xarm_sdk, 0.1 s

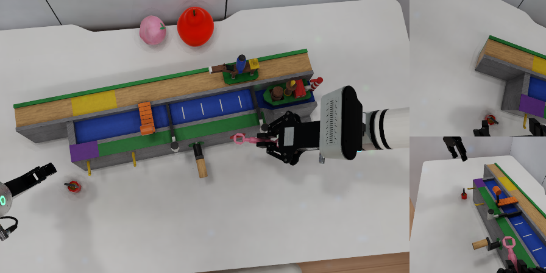R 336 -79 193, 18 70 -69, 98 -21 5, 10. L 316 334 182, 34 -6 -94, 38 -90 19, 62. Camera 165 48 932, 25 -3 -97, -12 -99 0
right.set_servo_cartesian([335.6, -78.7, 193.0, 176.2, -46.3, 80.9])
right.set_gripper_position(137)
left.set_servo_cartesian([315.6, 334.1, 181.7, 168.4, -16.5, 26.3])
left.set_gripper_position(843)

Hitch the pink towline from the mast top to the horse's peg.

right.set_servo_cartesian([362.5, -95.4, 207.3, 176.7, -47.8, 75.5])
right.set_gripper_position(0)
left.set_servo_cartesian([315.8, 334.0, 181.7, 168.4, -16.5, 26.4])
left.set_gripper_position(850)
